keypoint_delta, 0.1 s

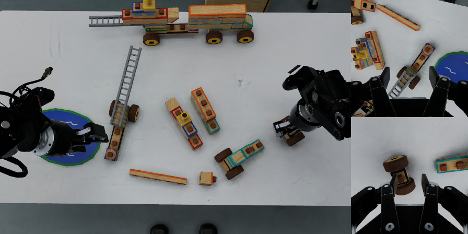R 309 933 211, -3 100 -7, -96 -5 -26, 46. L -193 820 155, 42 90 9, -87 43 -26, 66. Camera 1005, 0 97 26, 100 0 0

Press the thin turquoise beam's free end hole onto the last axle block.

R492497500504499484492498502 L500500500496502499504498501
